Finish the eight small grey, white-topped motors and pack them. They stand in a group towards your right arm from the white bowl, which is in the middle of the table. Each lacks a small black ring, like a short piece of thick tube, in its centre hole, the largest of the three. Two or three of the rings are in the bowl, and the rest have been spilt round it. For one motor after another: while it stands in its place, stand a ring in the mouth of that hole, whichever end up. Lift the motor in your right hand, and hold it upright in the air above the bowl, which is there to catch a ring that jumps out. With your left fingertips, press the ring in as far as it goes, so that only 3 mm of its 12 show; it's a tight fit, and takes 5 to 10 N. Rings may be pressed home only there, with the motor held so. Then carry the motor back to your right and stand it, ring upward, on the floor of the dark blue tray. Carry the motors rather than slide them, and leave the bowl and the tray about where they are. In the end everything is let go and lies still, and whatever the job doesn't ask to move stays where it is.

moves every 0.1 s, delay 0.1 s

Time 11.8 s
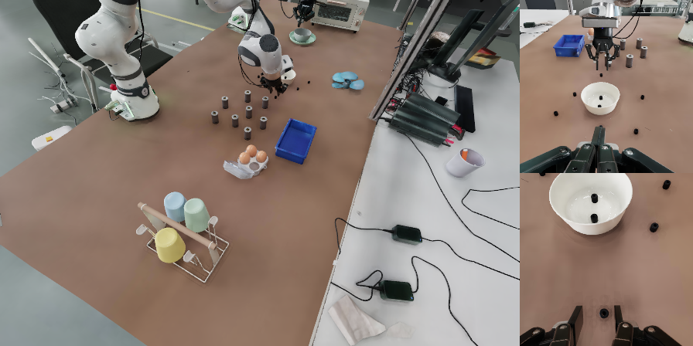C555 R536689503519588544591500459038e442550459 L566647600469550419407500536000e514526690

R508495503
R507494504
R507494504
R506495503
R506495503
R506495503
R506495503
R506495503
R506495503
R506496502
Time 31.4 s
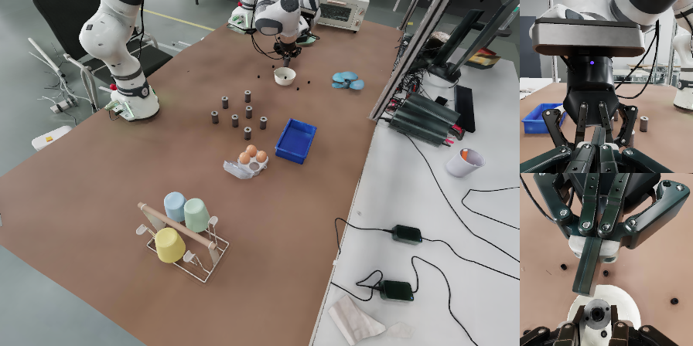C555 R550664543515584552596500472030e444553469 L549646545453507412412499547000e532544657

R500502496495500501490 L502518485496500501500
R500502496495500501490 L502511488497499500500e503514485
R500502496495500501490 L501506489497499500500e501510488
R500502496495500501490 L501504491
R500502496495500501490 L501504492
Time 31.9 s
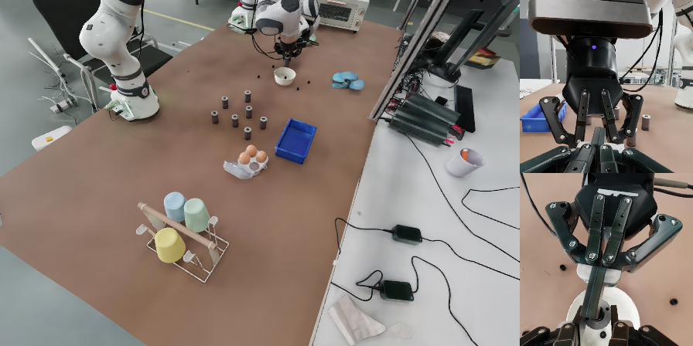C555 R550664543515584552596500472030e444554469 L549651542452505412412499548000e534549653

R500502496495500501490 L502504493
R499502497496500501490 L502504494
R499501499497500501490 L502504494
L502504494
L502504494
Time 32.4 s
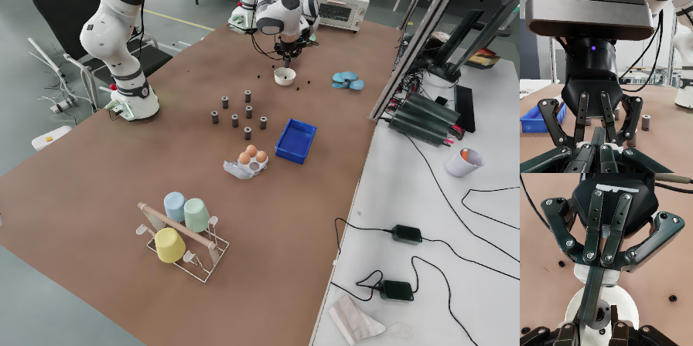C555 R550665543514586549596500472030e444554470 L549650542452505412412499548000e534549653

R499500498 L502504494
R499500498 L501505494
L501505495
L501503497
L501501498
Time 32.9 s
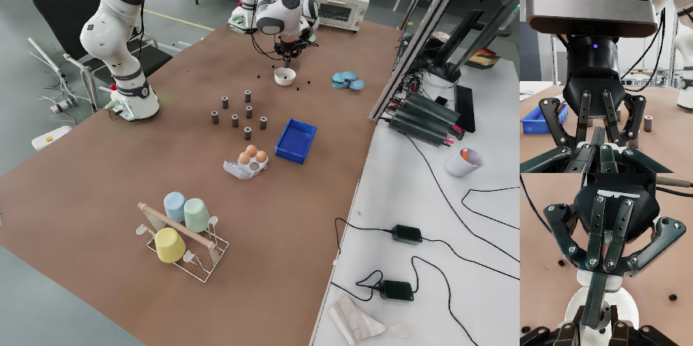C555 R550665542514586549596500472030e444554470 L549651541453504412412500547000e534550652

hold
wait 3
L500503501
L500505501
L500507502
L500509502
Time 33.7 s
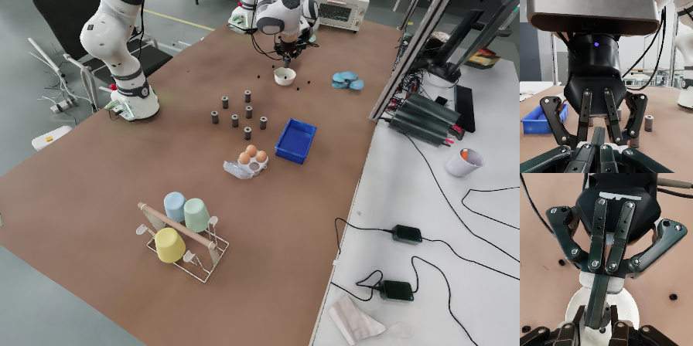C555 R550665542514586548596500472030e444554470 L549652541453504412412500547000e535551651

L500509502
L500509502
L501509501
L501509500e498507491
L501509500e497507490
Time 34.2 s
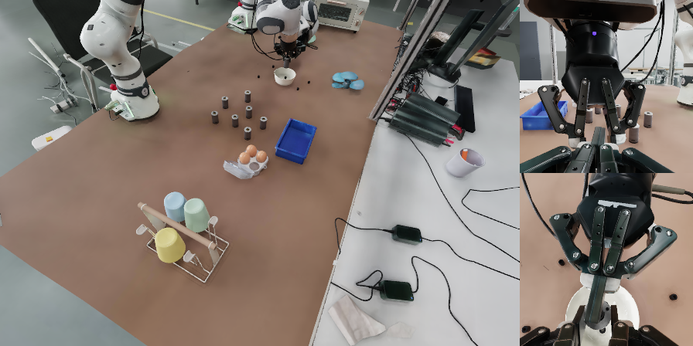C555 R550665542514586548596500472030e444554470 L549655541453504412412500547000e536552650

L500511499
L499513499
L499516500
R501498501 L500520502
R501497502 L500524503
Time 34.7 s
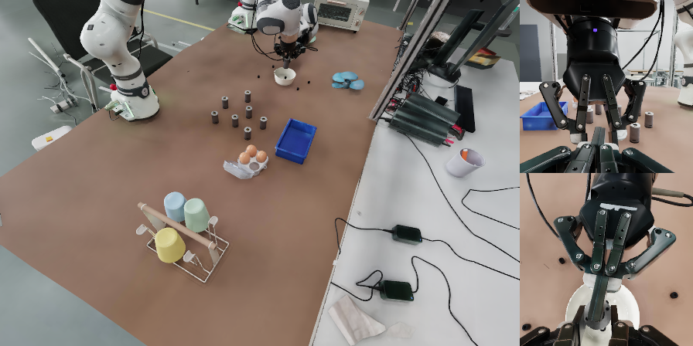C555 R550665542513587548596500472030e444554470 L549657541453502412412500547000e535555647

R501497502 L499526503
R501497501 L499528503e499515486
R502496502 L500531503503500499500e499516485
R502496502 L500535504504500499500
R502495502 L500534504505500498500
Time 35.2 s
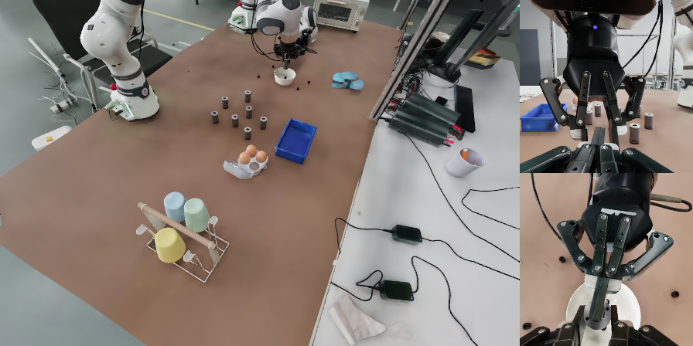C555 R549666541513587548596501472030e444554470 L549659541453499412412500547000e535557645

R503493503 L501536505505499498500
R504491504 L502537506506499498500
R504490504 L502538506506499498500e497516486
R504489504 L502540507506499498500e496517484
R505488505 L502542507507499497500
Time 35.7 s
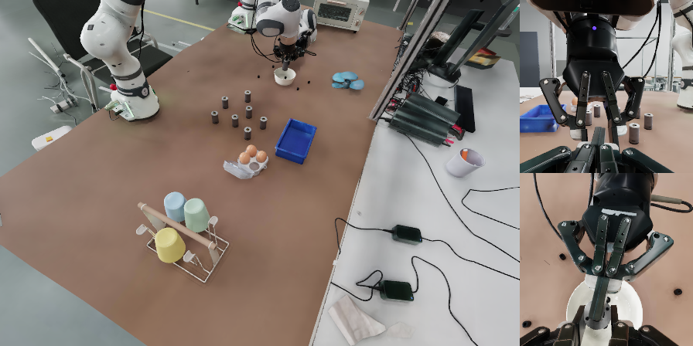C555 R549668541512587547596501472030e445554470 L548660541452497412412500548000e535560643

R505488505 L502545507507499497500
R505486505 L502544508508499497500
R506485506 L503542508508499497500
R506483506 L503540509508499497500e498514489
R506483506 L503540509508499497500e497513489
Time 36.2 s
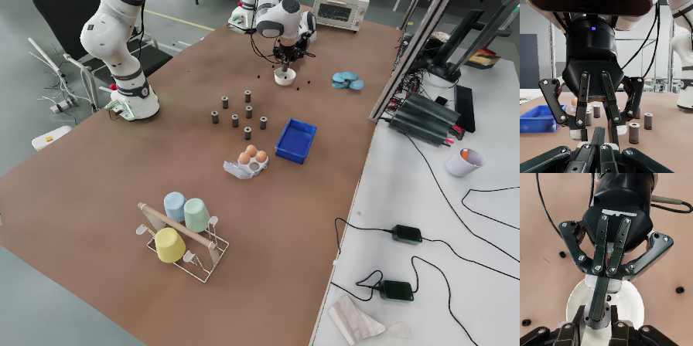C555 R549669541512588547596502473030e445555470 L548662540452496412412501548000e534561640

R506483506 L503540509508499497500
R506482506 L503540508509499497500
R506483506 L503540508509499497500
R506482506 L503540508509499497500
R506482506 L503540508509499498500
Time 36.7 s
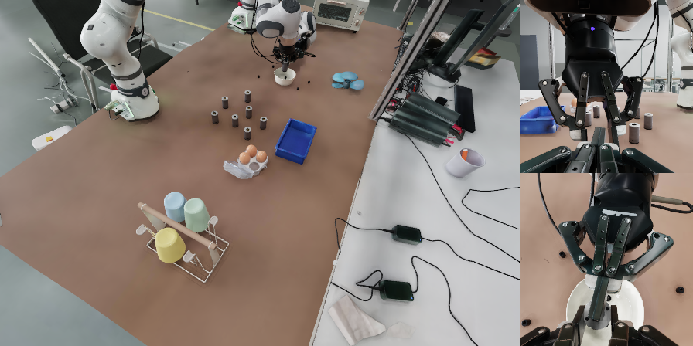C555 R549669541512588547596502473030e445555470 L548662540452496412412502548000e533562640

R506482506 L503540508509499498500
R506482506 L503540509509499498500
R506482506 L503540509509499498500
R506483506 L503540509509499498500
R505483506 L502540508509499498500
R504485505 L501542508510499498500
R503486505 L500543508510499498500
R502486505 L500543508510499498500
R502486505 L500543508510499498500
R502486505 L500534508510499498500
R502486505 L500524508510499498500
R502486505 L499515508510499498500
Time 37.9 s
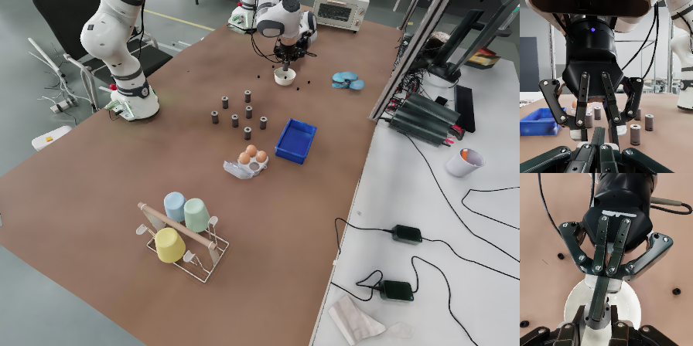C555 R550668541513587547596501472030e445555470 L549660540452495412412502548000e533561640

R501488505 L498507509511499498500
R499492506 L496501509511499498500
R497498506 L494497509512499499500e481476509
R496504505 L494491511512499499500e478471513
R495509502 L494485512512499499500
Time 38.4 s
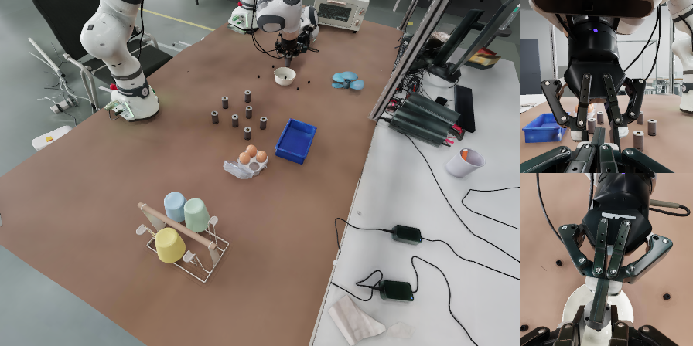C555 R551662542516587547596498472030e443553470 L551654541453496412412504547000e531557642

R495513489 L497482522514498498500
R495517476500500503490 L500480532515498498500
R495521454500501504490 L506484553517497497500
R494525434500501504490 L511487571519496496500
R491528416500500505490 L514490584520495496500
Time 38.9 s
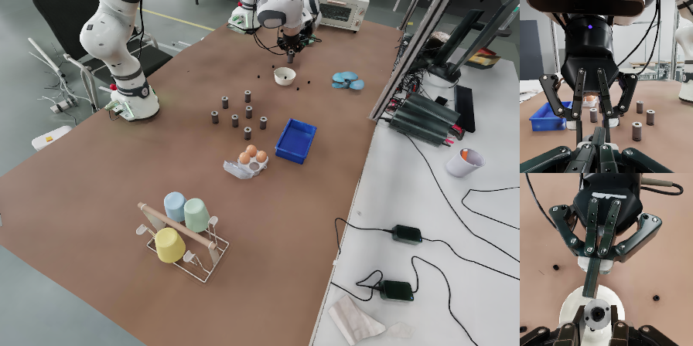C555 R554657538519586548595496470030e442551468 L553650548455510411411504546000e525547649

R488529407500500505490 L514491590520494496500
R486528404500500505490 L510491586519494497500
R484526406501500505490 L507491581517495497500
R484525409501500505490 L504491572515496497500
R484524411502500504490 L503492565514496497500
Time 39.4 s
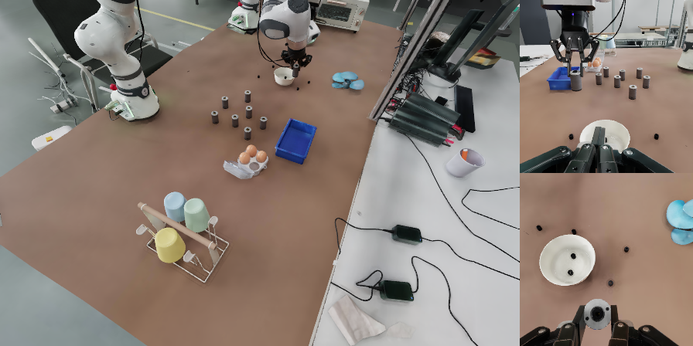C555 R557656505520587546594496467030e439548456 L563649576462533413409502541000e521534668

R485524412502501504490 L502492557513496498500
R485525413502501504490 L502492551511496499500
R486525416502501504490 L501492543509497499500
R488525419502500504490 L501493538508497499500
R490524425502500503490 L499494531507498499500
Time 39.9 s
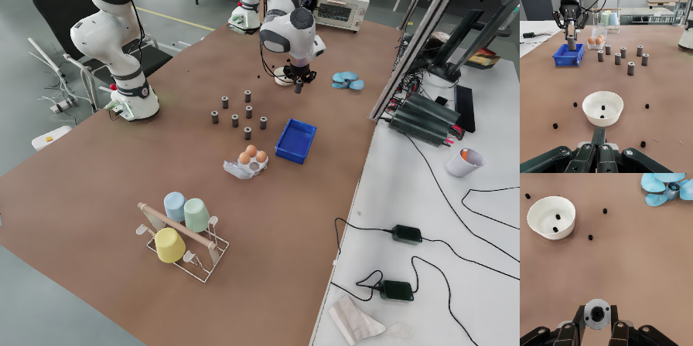C555 R557655472521587545593497464030e436547446 L567649594467545417407501537000e518528682

R492525430503500503490 L498494525505498500500
R494527438503499503490 L496494519504499500500
R495530443503499503490 L496494514503499501500
R496539453503499503490 L495495512503499501500
R497548460503499503490 L495495510503499501500
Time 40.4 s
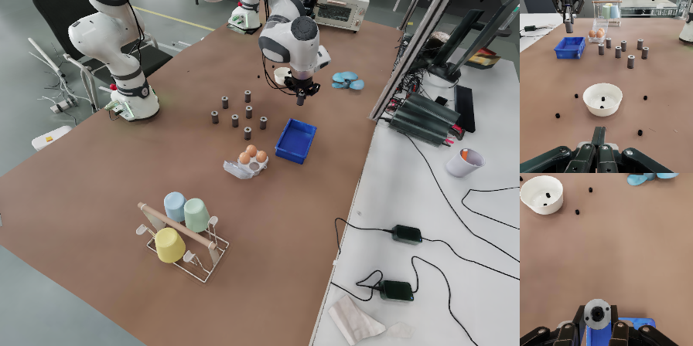C555 R557652448522587544592496461030e434547439 L568648598469548418407502537000e517527687

R497557474503498503490 L495495510503499501500
R496561484503497504490 L496494510503499501500
R495559490503497504490 L496494510
R495555492502497503490 L496494510
R495548492502498502490 L496494510
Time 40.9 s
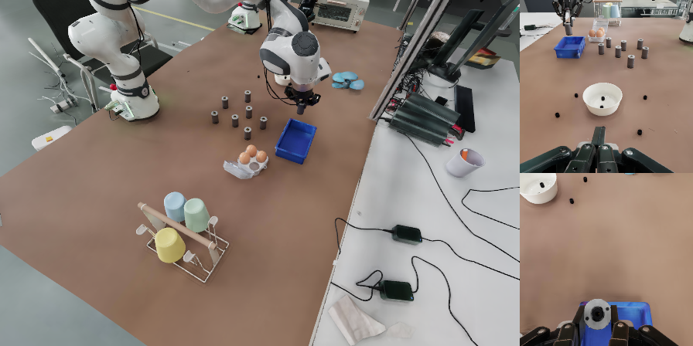C555 R557658442521587545592498461030e436551436 L568649599469549418407501537000e516527687

R495542491501498502490 L496494510
R495539492501498502490 L496493508
R495538492501498502490 L496492504
R494538492501498502490 L497494501
R494539492501498502490 L497497500
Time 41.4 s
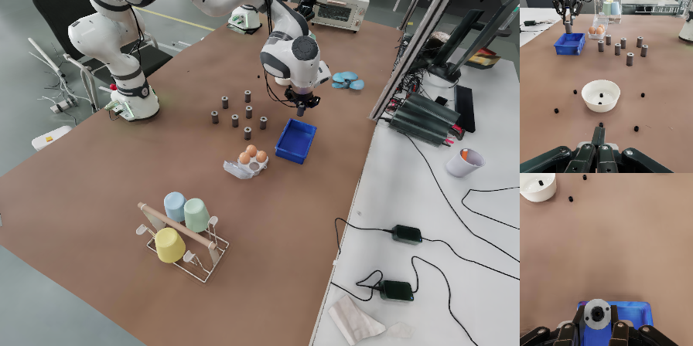C555 R558660442521587545592498461030e437552435 L567648601469550419407500536000e515526691

R494539492501498502490 L498499499
R494539492501498502490
R494539492501498502490
R494539493501498502490
R494536493501498503490
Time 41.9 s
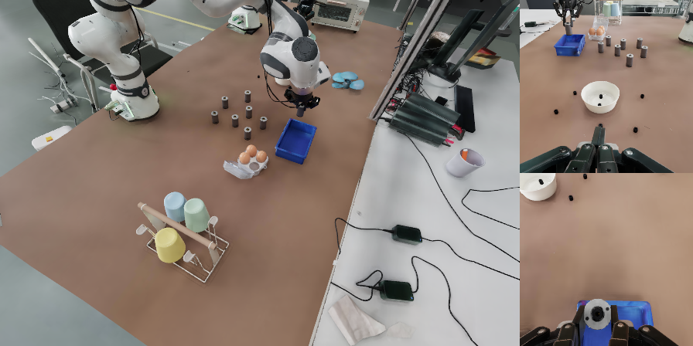C555 R557661441521587545592498461030e437552435 L567647601469550419407500536000e515526692

R496529496501499502490
R497521498
R497517499
R496516499
R496516499
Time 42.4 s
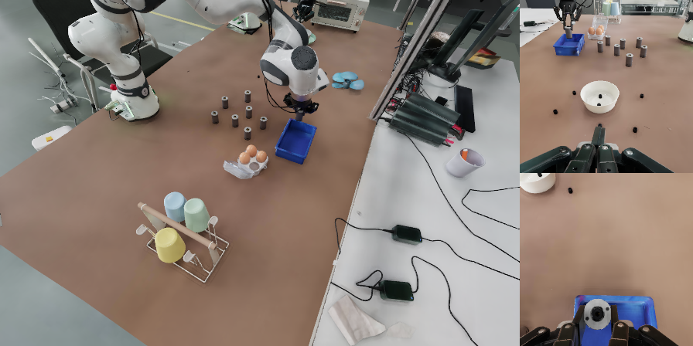C555 R557665440521587545592498462030e439555434 L566647601469550419407500536000e515526692

R495517500
R495517500
R495517500
R495517500
R495517500
R495517500
R495516500
R496512499
R498507499
R500502500
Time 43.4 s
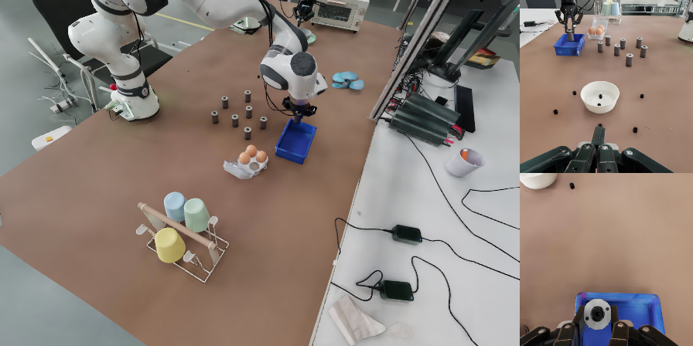C555 R556669440519587546593500462030e440556433 L566647601469550419407500536000e515526692

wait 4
R502505502
R503511503
R504521504
R504528504
R503532502
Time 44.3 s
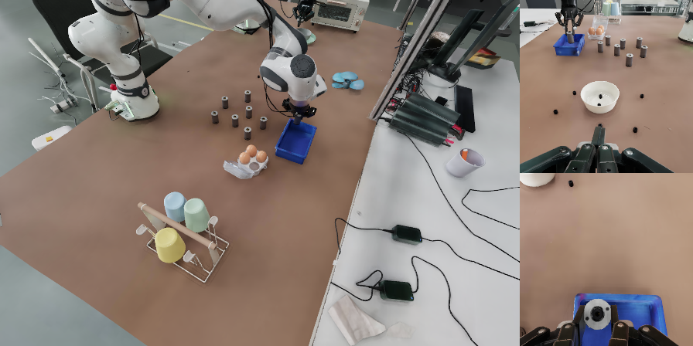C555 R557672441519587546593499462030e441557433 L566647601469550419407500536000e515526692

R503530500
R503524499
R503518498
R502514499
R502511499
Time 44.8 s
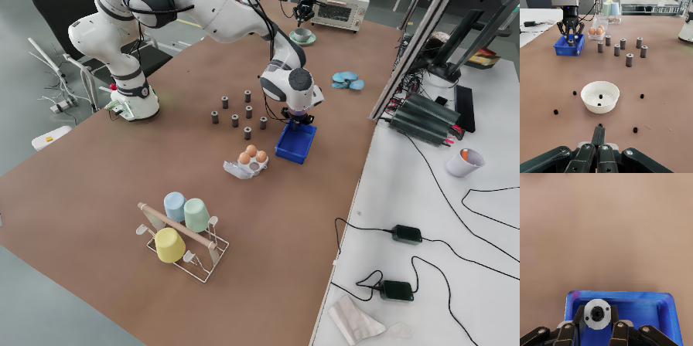C555 R557682441519587546593500462030e444563432 L566647601469550419407500536000e515526692

R501511499
R501510499
R501510499
R500507498
R500505497
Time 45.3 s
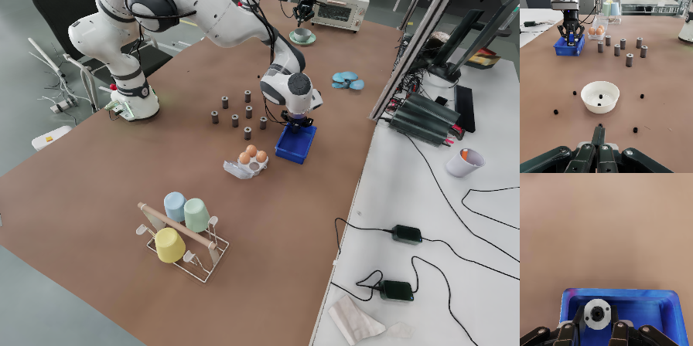C555 R557685441519586546593500462030e445564431 L566647601469550419407500536000e515526692

R500503497
R500502498
R500502498
R500502499
R500502499
R500502499
R500502499
R500502499
R500502499
R500502499
R500502499
R500502499
R500502499500500501514
R500502499500500501508
R500502499500500501508
